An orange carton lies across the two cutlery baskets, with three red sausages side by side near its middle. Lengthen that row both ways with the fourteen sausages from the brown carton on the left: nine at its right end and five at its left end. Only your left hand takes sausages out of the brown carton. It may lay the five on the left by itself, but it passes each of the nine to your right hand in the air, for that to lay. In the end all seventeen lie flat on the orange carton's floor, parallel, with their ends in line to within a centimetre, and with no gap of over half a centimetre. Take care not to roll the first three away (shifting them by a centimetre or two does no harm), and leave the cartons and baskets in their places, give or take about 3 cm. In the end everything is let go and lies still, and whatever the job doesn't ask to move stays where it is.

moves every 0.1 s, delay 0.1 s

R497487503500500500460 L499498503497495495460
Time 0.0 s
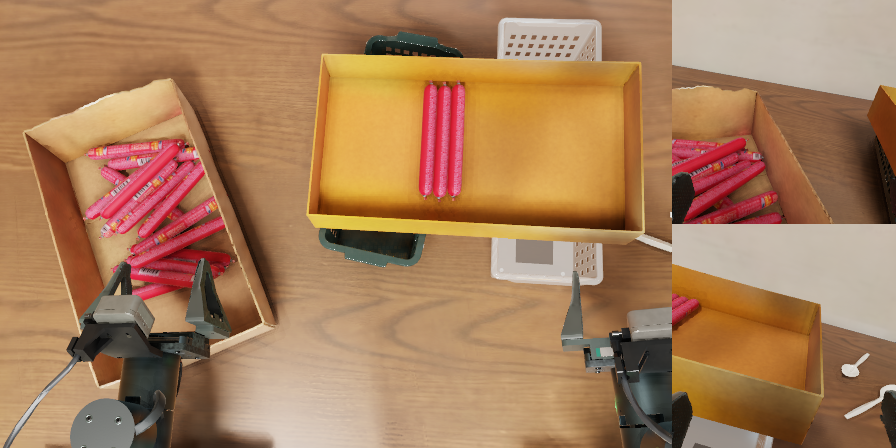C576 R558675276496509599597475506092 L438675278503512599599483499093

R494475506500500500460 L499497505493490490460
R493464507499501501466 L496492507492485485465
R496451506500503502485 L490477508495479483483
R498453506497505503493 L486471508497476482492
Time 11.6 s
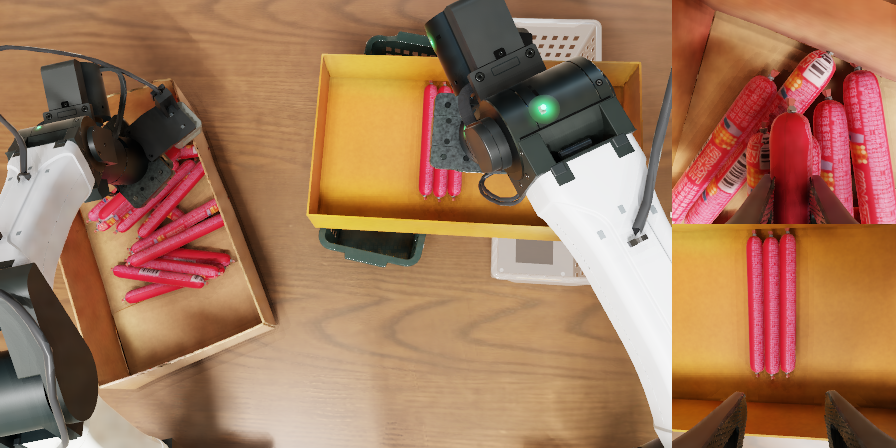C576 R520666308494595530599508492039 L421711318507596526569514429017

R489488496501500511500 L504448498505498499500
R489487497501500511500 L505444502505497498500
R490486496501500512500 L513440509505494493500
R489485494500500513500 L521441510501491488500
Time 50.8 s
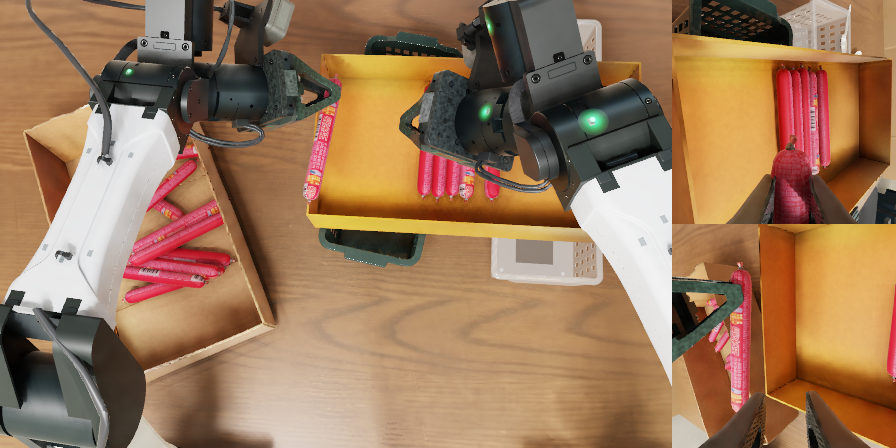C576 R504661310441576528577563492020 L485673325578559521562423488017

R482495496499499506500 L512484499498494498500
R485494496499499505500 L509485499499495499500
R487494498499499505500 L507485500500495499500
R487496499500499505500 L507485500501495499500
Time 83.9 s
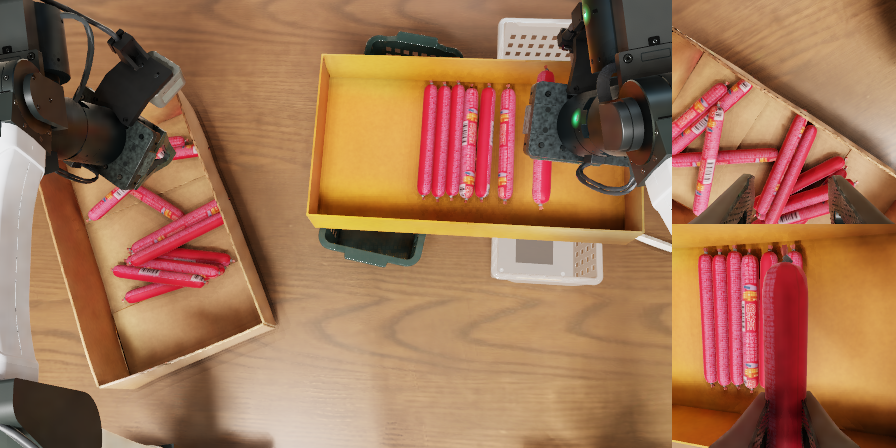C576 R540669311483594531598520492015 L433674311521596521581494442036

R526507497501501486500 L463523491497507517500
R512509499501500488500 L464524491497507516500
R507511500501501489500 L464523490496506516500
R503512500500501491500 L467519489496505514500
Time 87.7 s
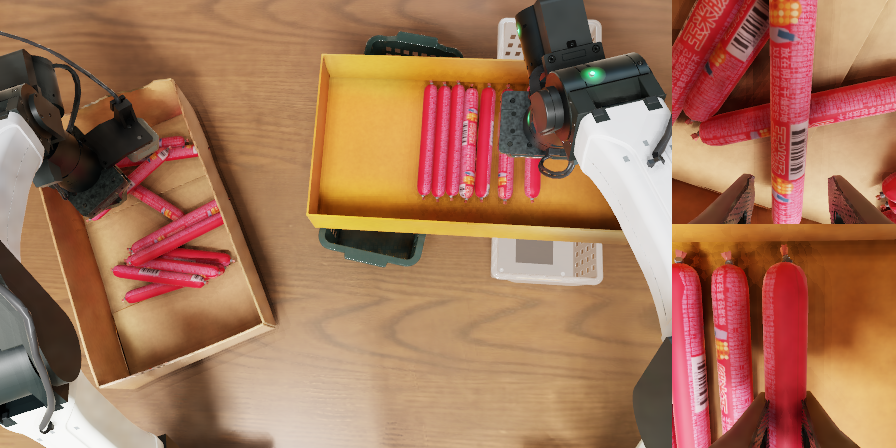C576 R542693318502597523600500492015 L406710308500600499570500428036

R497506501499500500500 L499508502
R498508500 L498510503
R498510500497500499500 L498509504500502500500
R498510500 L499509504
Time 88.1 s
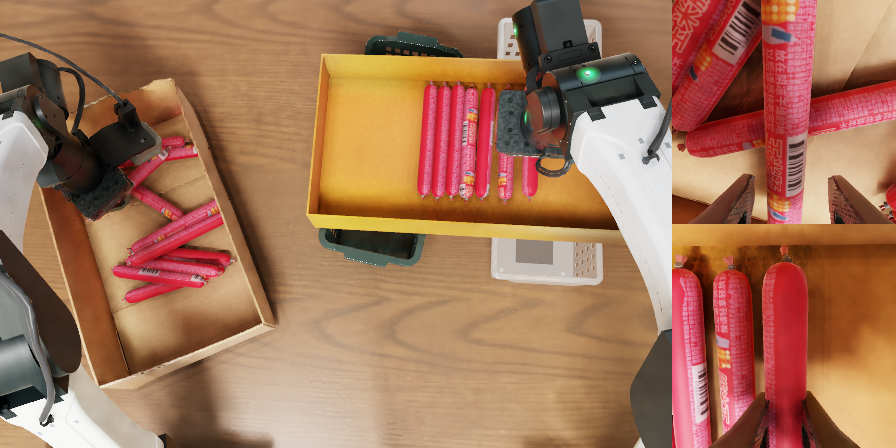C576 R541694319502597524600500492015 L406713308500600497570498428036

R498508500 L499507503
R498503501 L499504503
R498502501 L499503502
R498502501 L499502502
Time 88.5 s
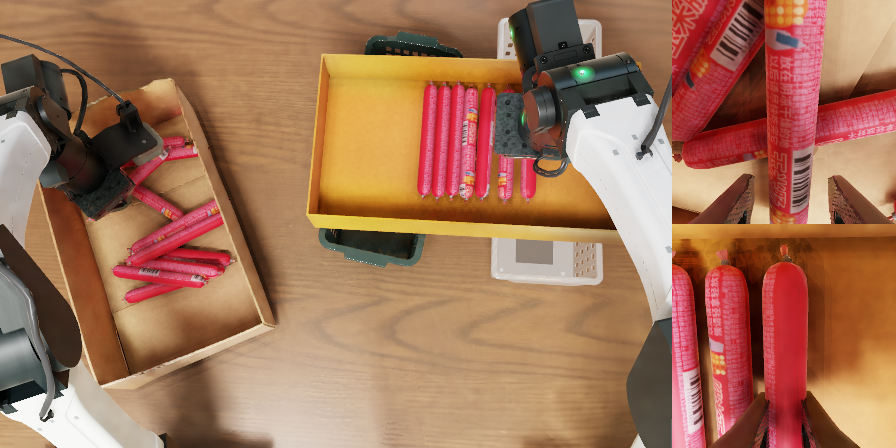C576 R541696319503598522600499492015 L405714308501600497570497428036

R498502501 L499502502
R498502501 L499502502
R499501501 L499502502
L500502501
R499498502
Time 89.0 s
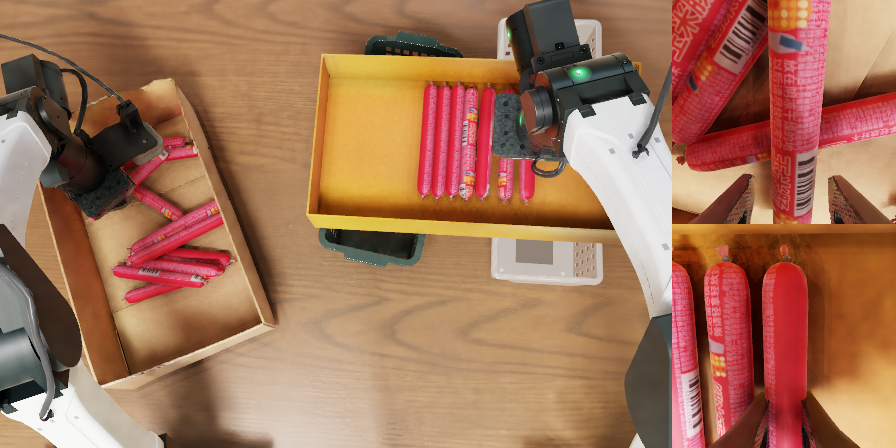C576 R541697318503598521600499492015 L405715309500600497569498428036

R499498502
R499498502
R500497502
R500497502
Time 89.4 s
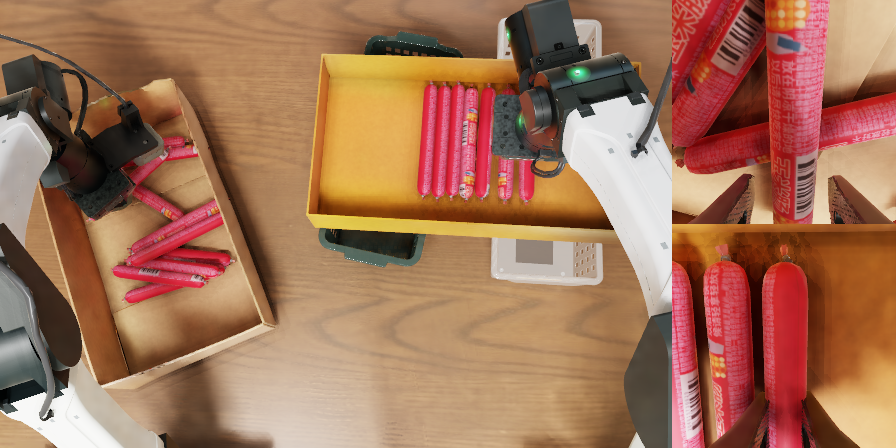C576 R541697318503598521600499492015 L405715309500600498568498427036

R500497502
R500497502
R500498501
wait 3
R500500500500500500514 L500500500499500499474
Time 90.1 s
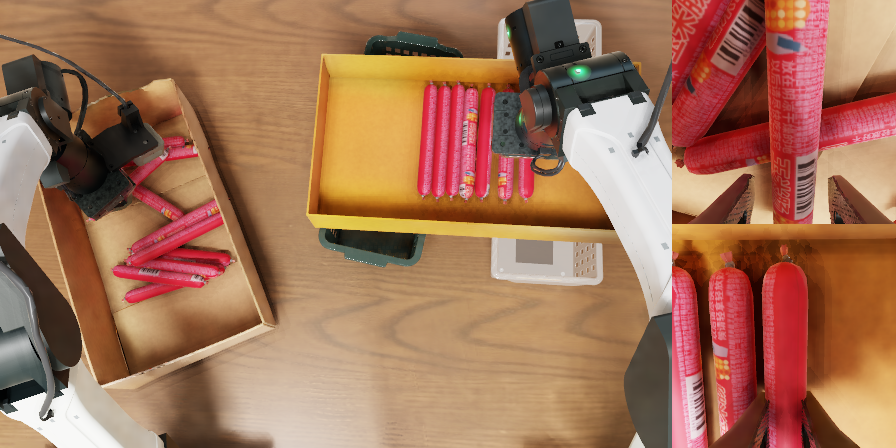C576 R541697319503598522600499492015 L405715309500600498568498427036

R500500500500500500505 L500500500499500499474
L500499501500500500488
L499498503501500500495
L500498502500500500495
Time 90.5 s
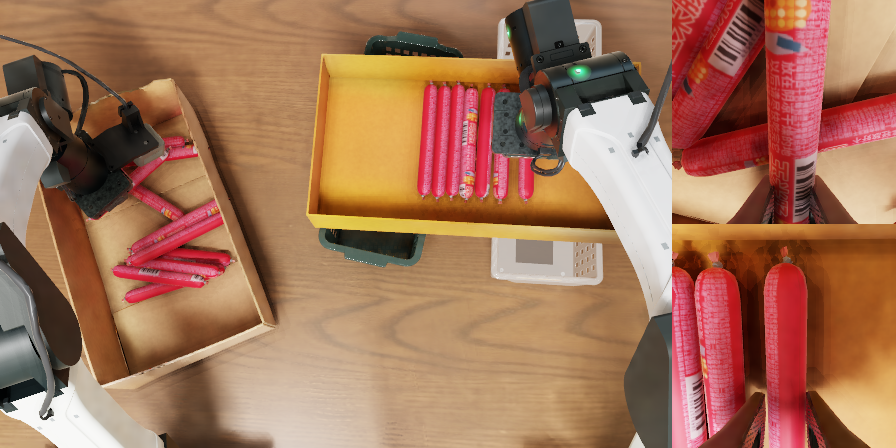C576 R541697319503598522600499492021 L405715308500600497568498427016

L500499501500500500495
L499498503501500500505
R498500500 L499498503
R496500500 L499498502
R494500500501500501500 L500484502503500501500
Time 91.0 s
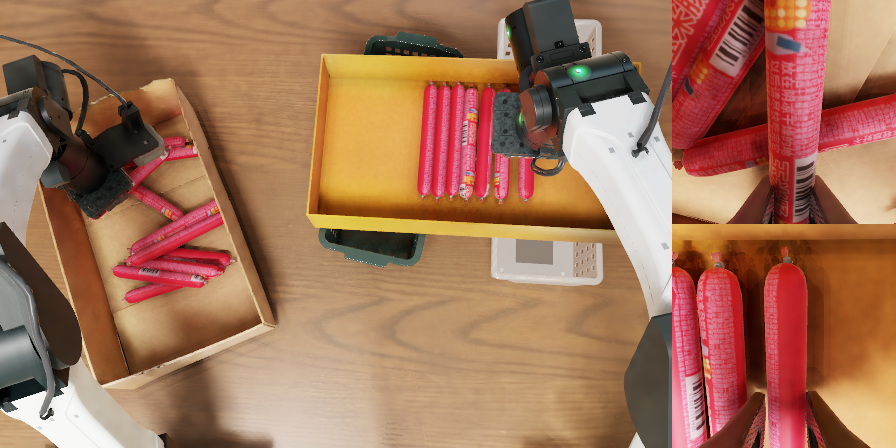C576 R541697319503598522600499492020 L405715309500600497568498427016

R493500500 L501469501505500501500
R494500500 L500468501505500502500
R495499500 L500455505508500503500
R496498500 L500444507509499503500
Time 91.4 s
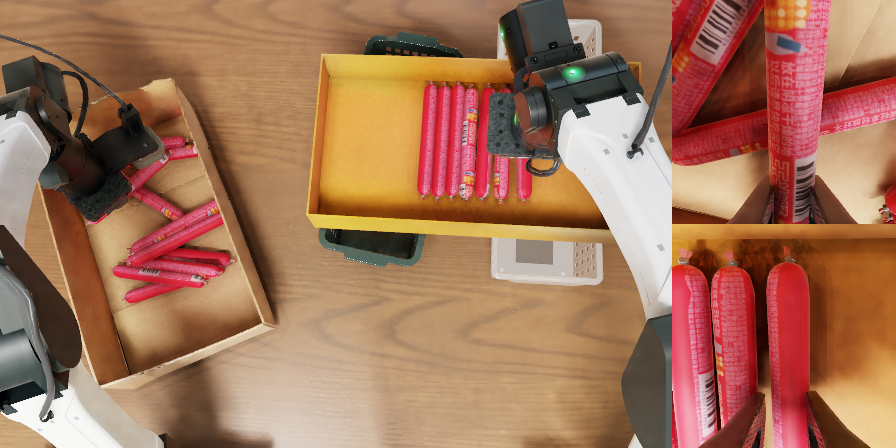C576 R539696319503598522600499492020 L406713307501600495568495427016

R496497501502500501500 L501437507509499503500
R497491501503500501500 L509437508507496498500
R498485501504500501500 L518441507504493494500
R498481501505500501500 L522451507504491492500
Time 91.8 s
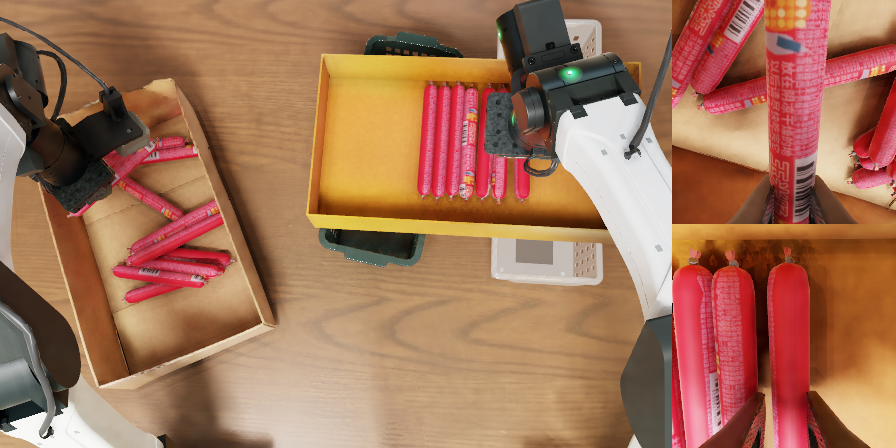C576 R539696319503597522600499492020 L407699306502600494569494428016

R498471500507500502500 L532461509503490490500
R498461499509500503500 L542469507501489487500
R498456499509500503500 L544475507500489487500
R497453497507500506500 L546481507499488486500
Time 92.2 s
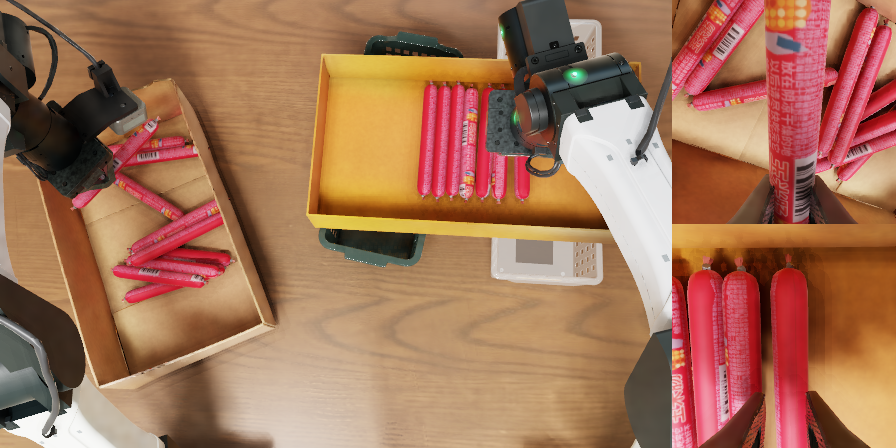C576 R539692319502597526600500492020 L415687307512599493574487434016

R495453496504499510500 L548483506497487485500
R494457495503499512500 L547485505496488486500
R486458496503498516500 L548484505496487485500
R483460495502499518500 L549483504496487485500
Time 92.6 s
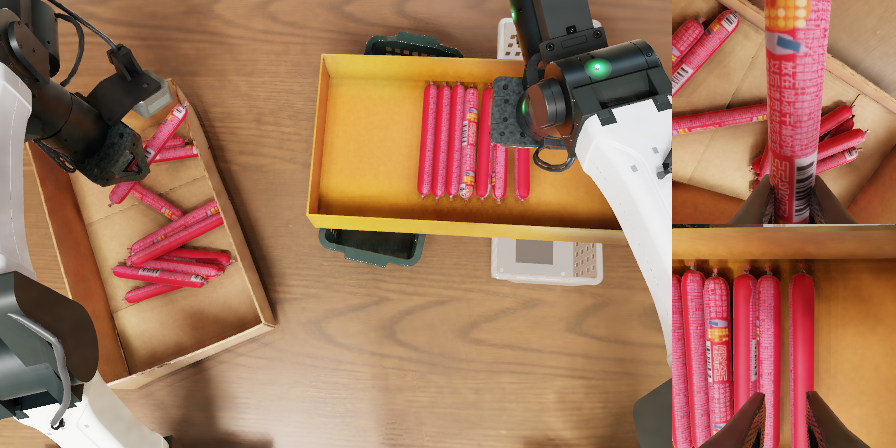C576 R537681318496596528600506493020 L427683307525596490578474443016

R482463494502499519500 L547483504496487485500
R477466493501499520500 L549482504496487485500
R473468493501500521500 L550481503495487484500
R472470493501500520500 L548482502495488485500
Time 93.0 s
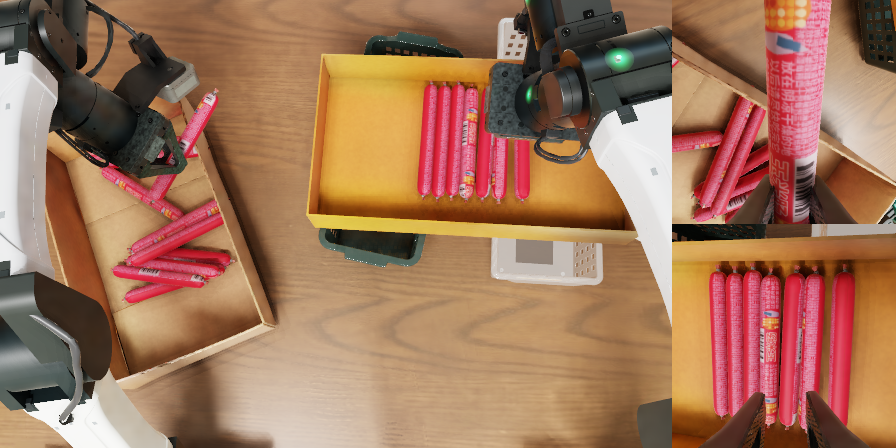C576 R531674318481594528598521494020 L440679307538592488579461453016

R469470492501500520500 L549482503494487484500
R466469492501499521500 L551481502494487484500
R467469492502499520500 L548481502494487484500
R464468492502499521500 L550482501493487484500
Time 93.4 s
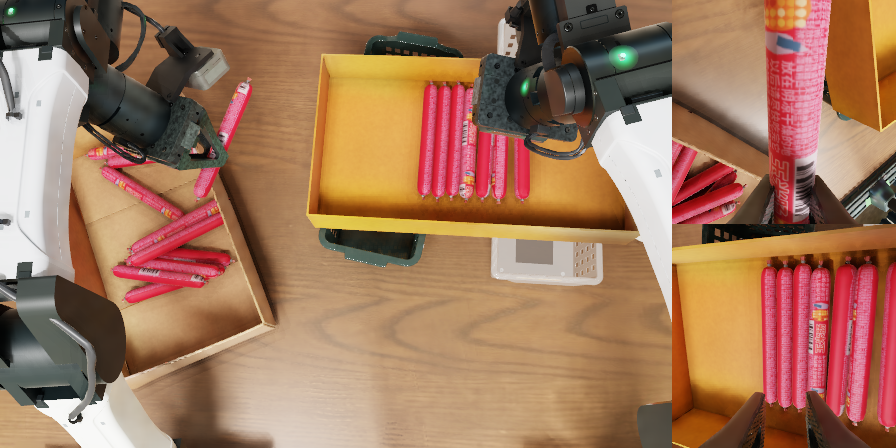C576 R523671318467591526593536492020 L453675308550585487578449465016

R462467491502499521500 L551482500493487483500
R465469490501499520500 L549483499493488484500
R465470488500499520500 L550483495492488483500
R466471488499498520500 L550482494492487484500
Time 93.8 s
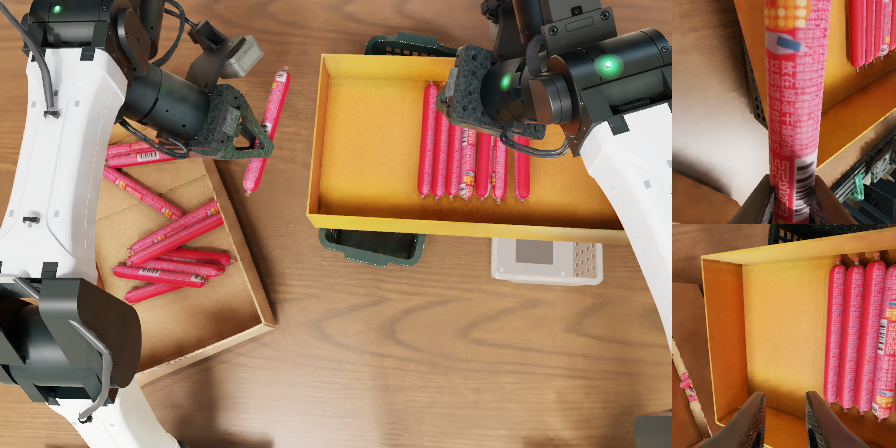C576 R513665318452583528585552493020 L467674309562578488574437476016

R468474487499498519500 L547479492492488484500
R477480487499498515500 L535476490494491488500
R481489487498499511500 L529475490496492489500
R483496489497499508500 L526477491497494491500
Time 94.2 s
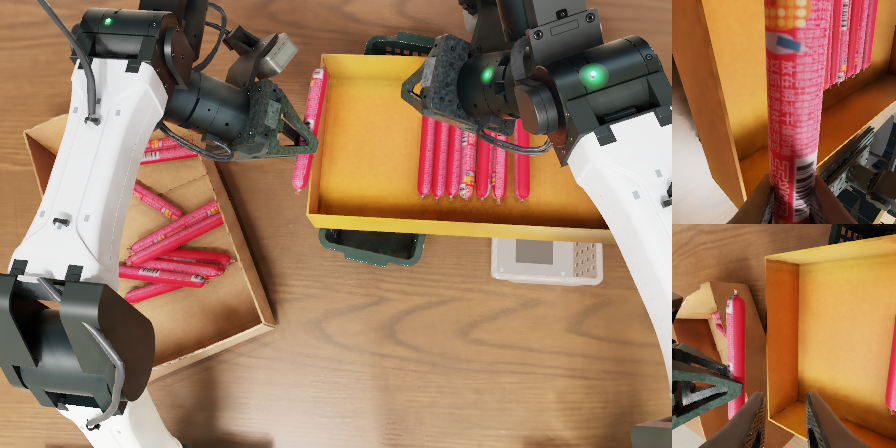C576 R505660318440575530577564494020 L478674310571570489569428488016

R483500490497499506500 L526478490497495491500
R486502491497498505500 L524480489497496492500
R489505492497499504500 L521481489498496493500
R490507493497499503500 L518481489499497494500
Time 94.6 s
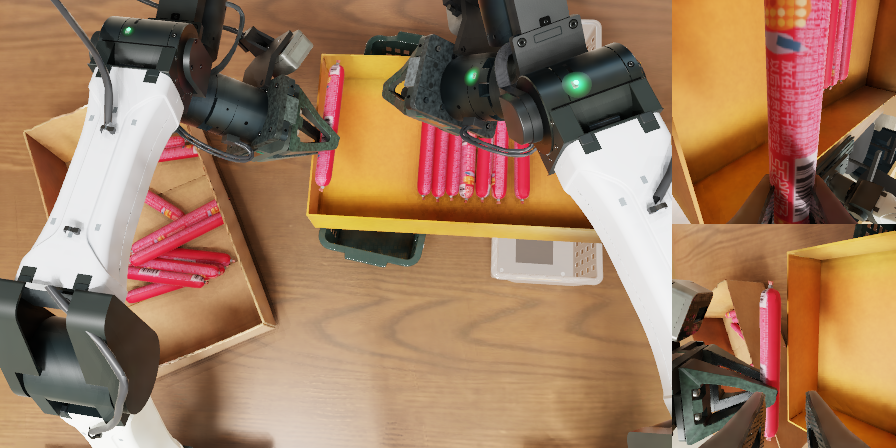C576 R500659318437572530574567494020 L484673310575566491566425493016

R491509493496498503500 L517480490499498494500
R491509493496498502500 L516480490499498494500
R491510495496498502500 L515481490500498494500
R491511496497498502500 L514482489500498494500
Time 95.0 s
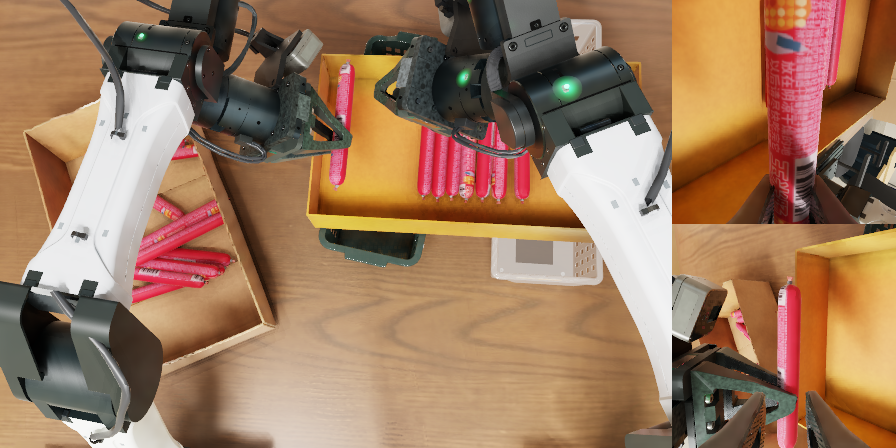C576 R498659318436571530573568493020 L488672310577564492564423497016

R493511496497499502500 L511482489500499495500
R496510495496499502500 L509482489500500496500
R498511494496499501500 L507482490501500496500
R498511494496498501500 L507483490502501496500
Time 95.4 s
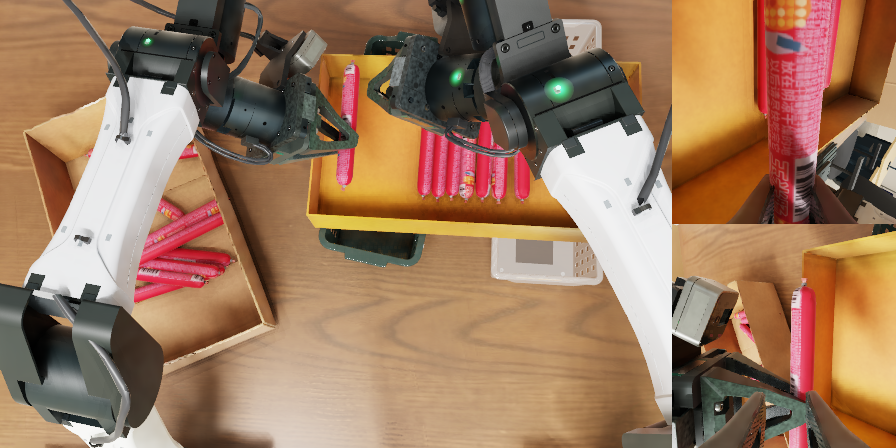C576 R497659318435570530572569493020 L489672310578563492563422499016

R498511494496498501500 L507483490502501496500
R498508495497498501500 L507483490502501497500
R498505497 L506485492502501497500
R498503498 L503490495
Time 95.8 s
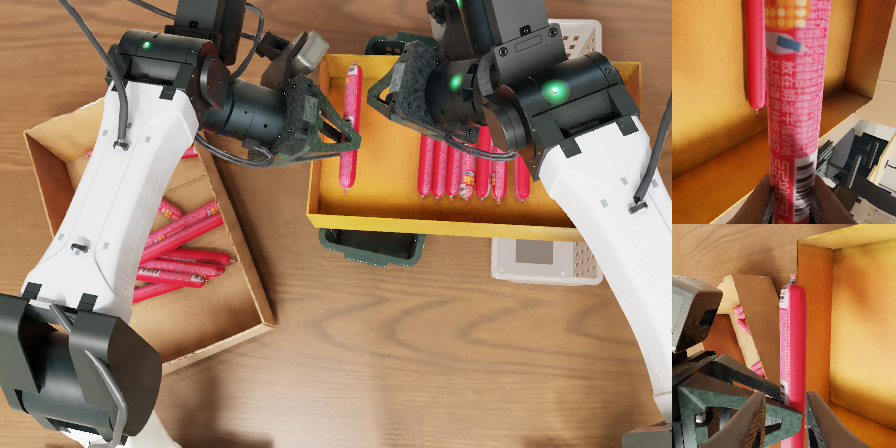C576 R496661317435570528572569492020 L490669308579561493561421498016

R499502499 L501497497
L500502499
L500502500
hold
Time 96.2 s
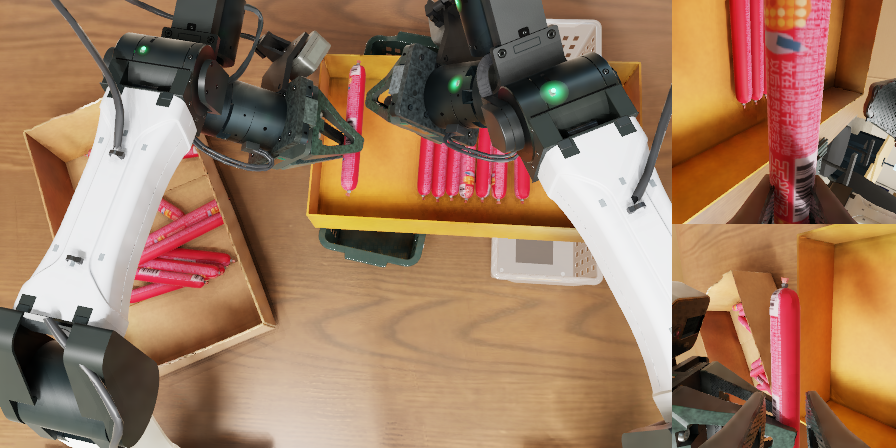C576 R496661317434570527571570492020 L491667307580560493560420498016

hold
R498503501500500500514
R495506502500500500514
R492510503500501499507
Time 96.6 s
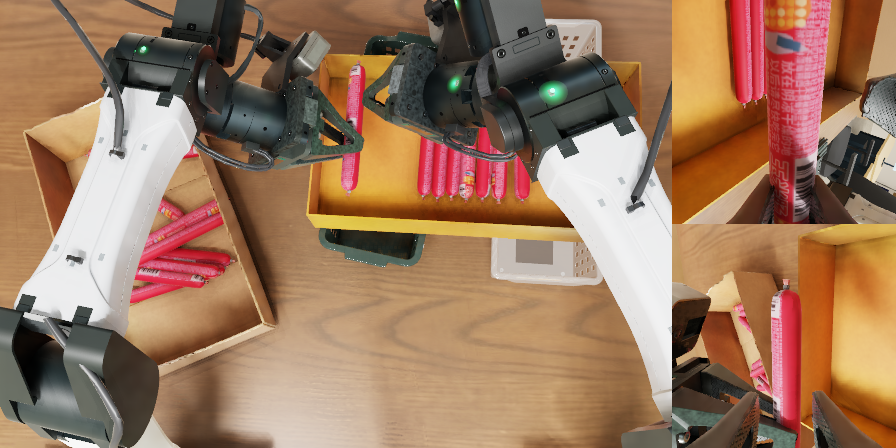C576 R495662317434570527571570493030 L491667307580560493560420498016

R491511503
R492511504
R497507504
R499506504
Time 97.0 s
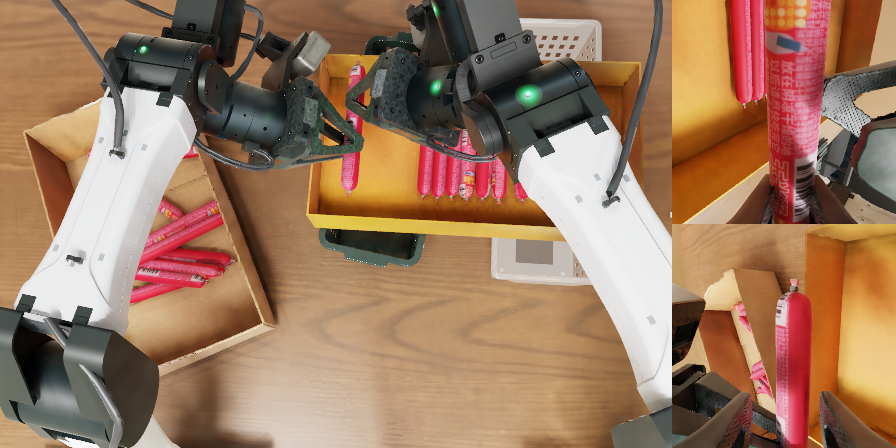C576 R492665318433570526571570493034 L491667307580560493560420498016

R499506504
R497507505
R497509504
R497509504
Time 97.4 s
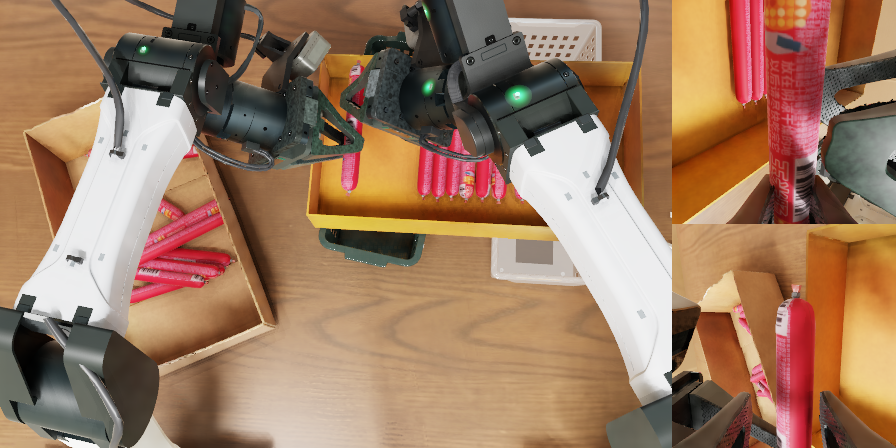C576 R490666318433570526571570493034 L491667307580560493560420498016

R499506504
R501503503
R502502503
R502501503
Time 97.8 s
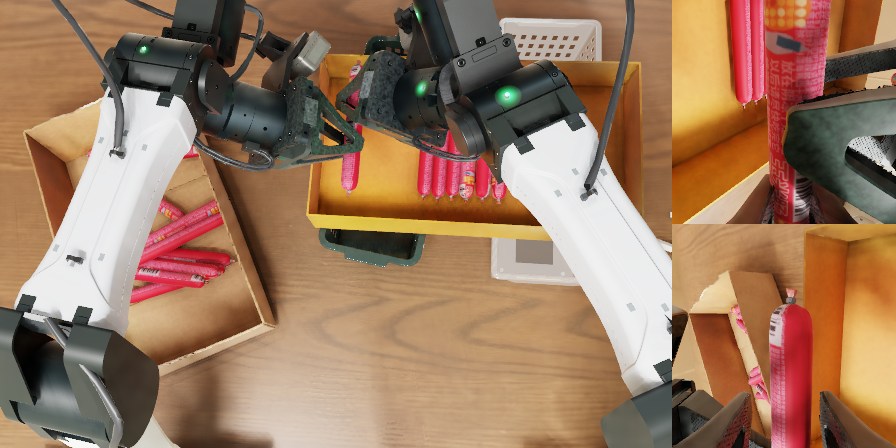C576 R489668319433570526571570493034 L491667307580560493560420498016

R502501503
R502501503
R502500502
R501500502
hold
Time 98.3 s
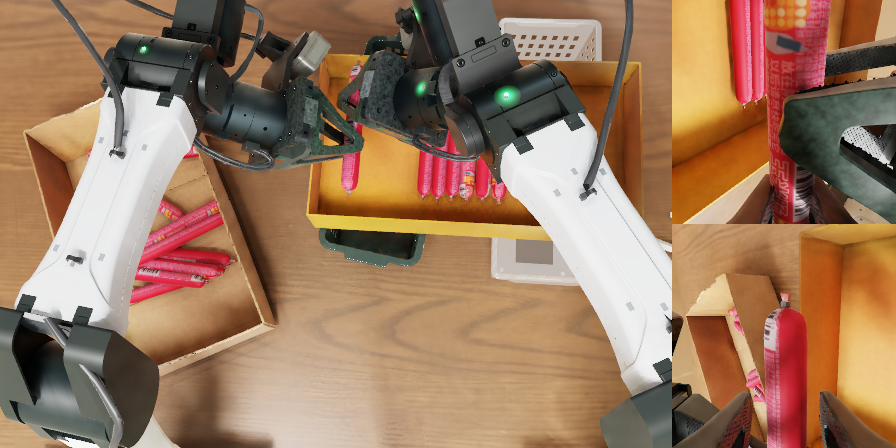C576 R489668319435571527572569492034 L491667307580560493560420498016

hold
hold
R500498500501500501476
R500498500501500501476
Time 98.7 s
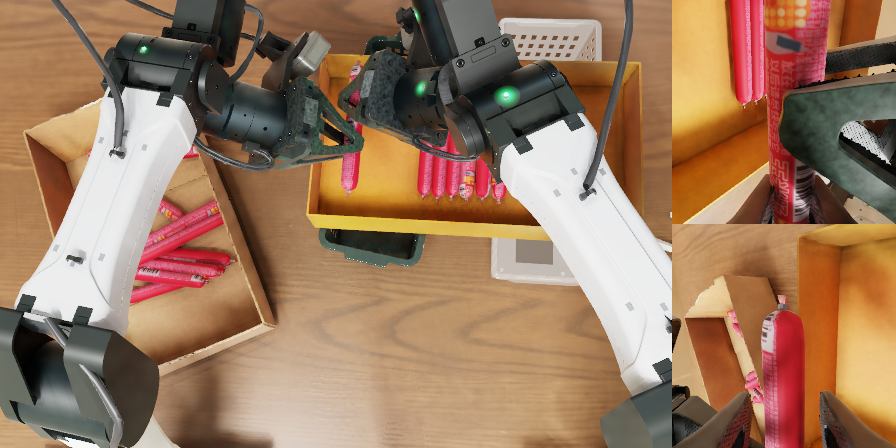C576 R490668319435571528572569492028 L491667307580560493560420498016

R500500499500500500489
R500500498500500500495
R500499499500500500495
R500499499500500500495
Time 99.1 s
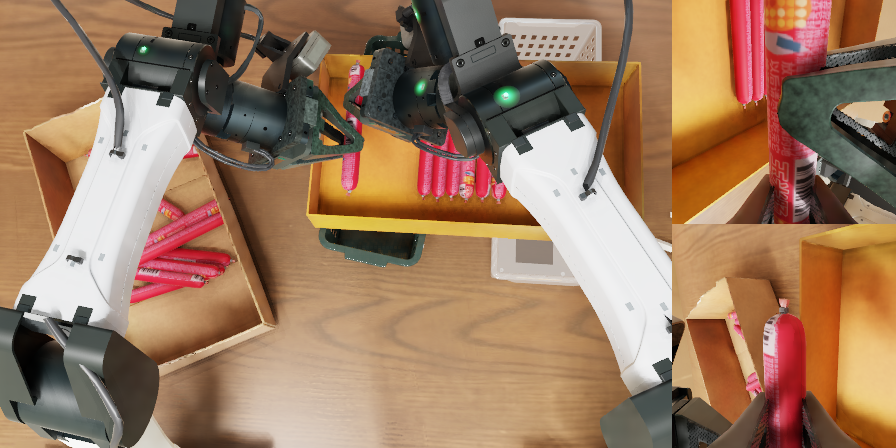C576 R489668320435570528572569492016 L491667307580560493560420497016

R500499499500500500505
R501499499
R500499499
R500500499
R501500499 L500500500500500500521
R500499499 L500500500500500500521
R500497499 L500500500500500500512
R499496500
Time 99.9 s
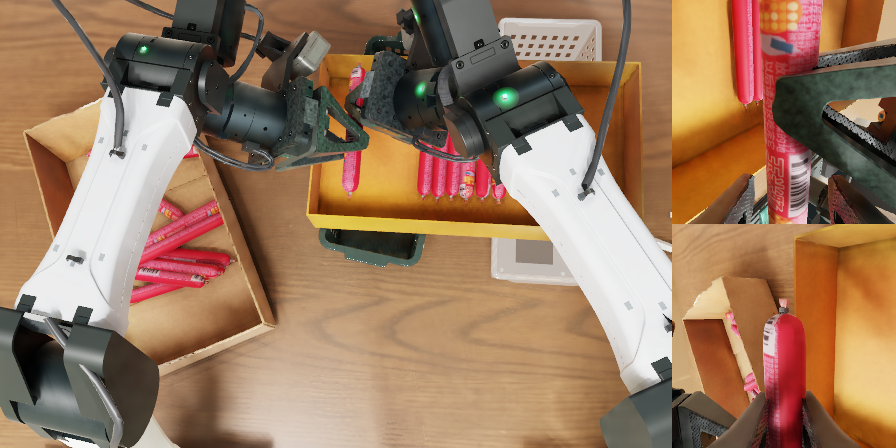C576 R490669320435571528572569491016 L491667307579561493561420497036

R499496499
R499496500
R499496500 L488491501500498501500
R499496500 L475483501500495503500
R500496500 L473480503501495504500
R511487496501500498500 L466485505503490508500
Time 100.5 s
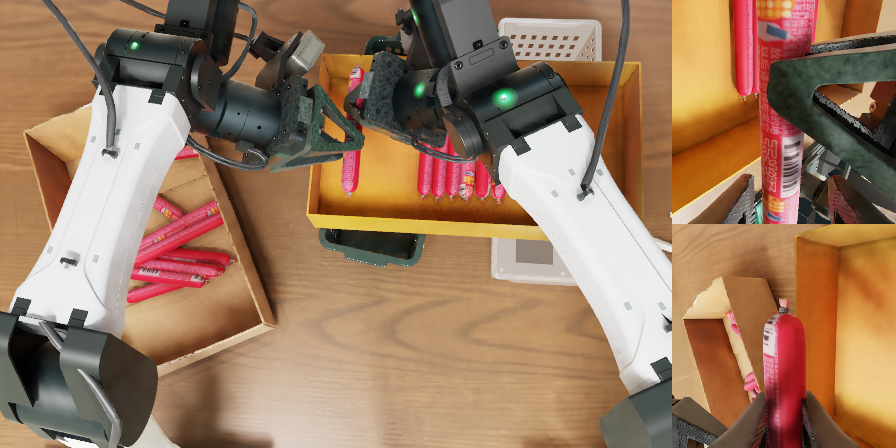C576 R489669319435571528572569492016 L488665307579561493561421501036

R522477493501500496500 L463489503504486512500
R535473494503500492500 L459496498502481515500
R542468501508499490500 L456503495500478516500
R534472508510500493500 L467508494497483513500
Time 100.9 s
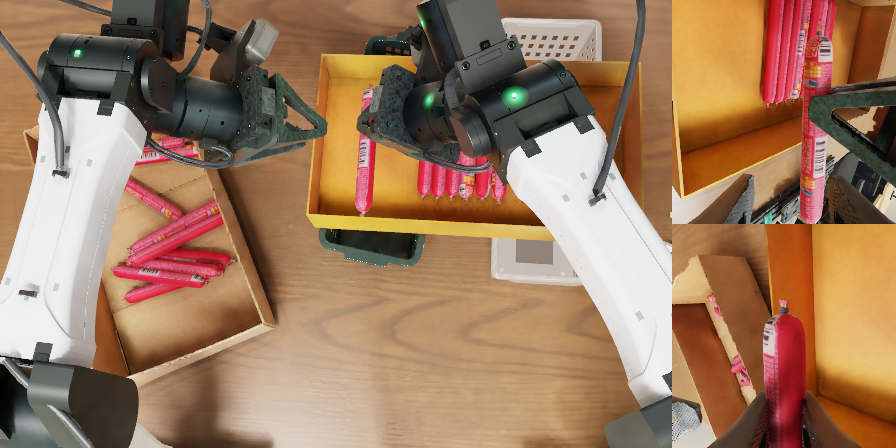C576 R495669313440577521577563487016 L479661309573568506568427505036

R536482509510500491500 L467516494496482513500
R540491506508499488500 L464520495496481514500
R534492506507500490500 L469516493496484512500
R538491508509500489500 L466514494497482513500
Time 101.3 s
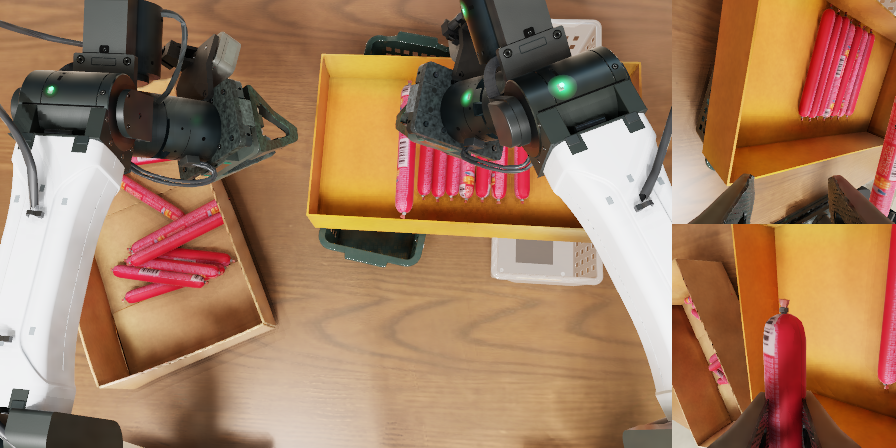C576 R505667313448582522582556489016 L471664308563576516574435516036

R542492505508499488500 L464516494498481514500
R536492504506500490500 L468514493497484512500
R540495505506500488500 L465515493497482513500
R543498503505499486500 L462518493498480514500
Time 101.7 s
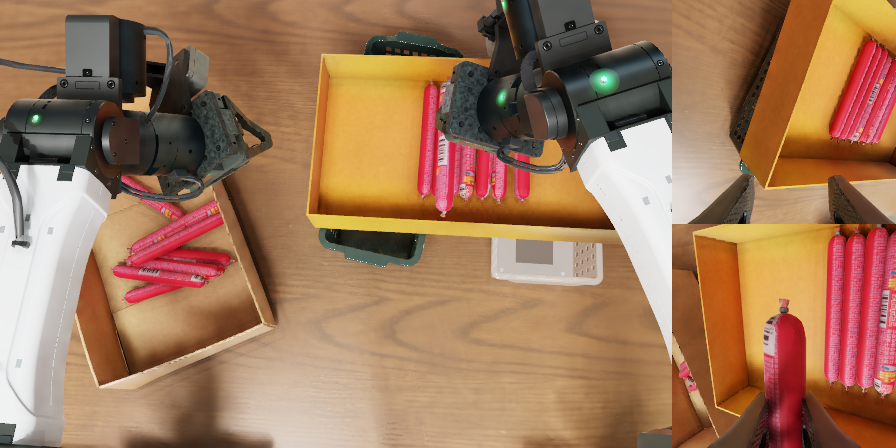C576 R515666313456586525587548490016 L464667308552582524577443527036

R536497503505500489500 L468515493497483512500
R540496504506500488500 L465515492497481513500
R544498500505499486500 L461517493498480515500
R537500499503500488500 L466515492498483512500
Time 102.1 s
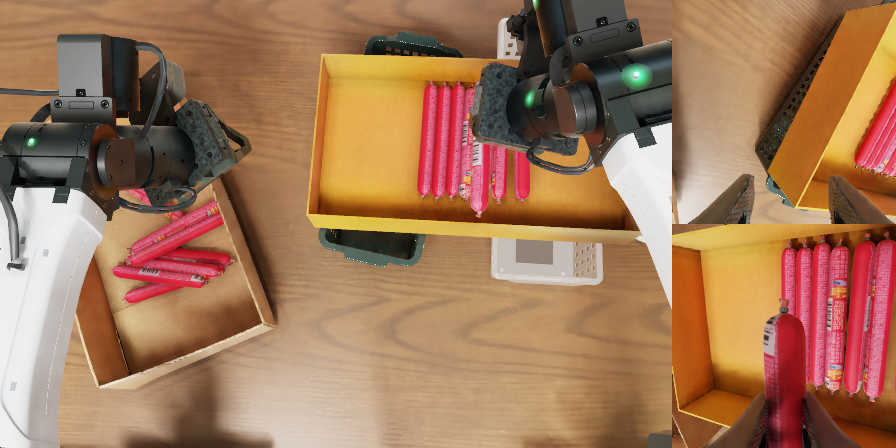C576 R524667313464590526592539491016 L457671307539587531578451538036

R541503499503500487500 L463515492498481513500
R545506497502500485500 L460517492498479515500
R539505497501500488500 L466515491498483512500
R543505497501500486500 L463515491498481514500
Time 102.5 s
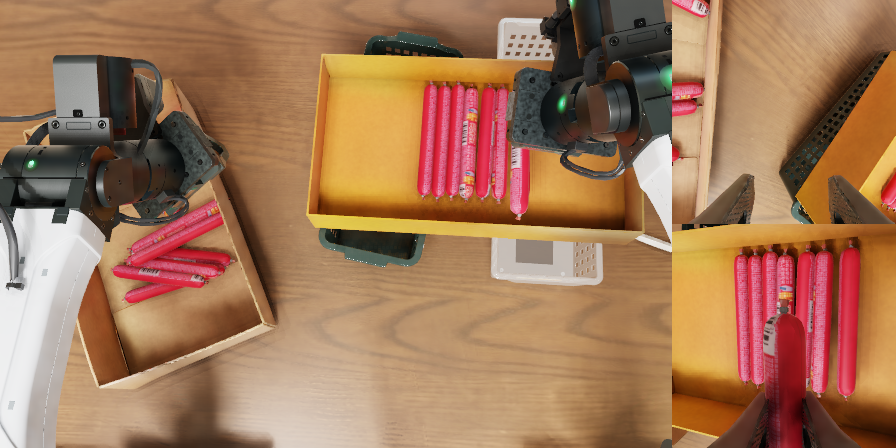C576 R534668312474593528595529492016 L449675307525590536577459549036

R546505496501500485500 L459516491498479515500
R538504496501500488500 L465513491498482513500
R542505496501500486500 L462514490498481514500
R544506496501500485500 L460515490499479515500
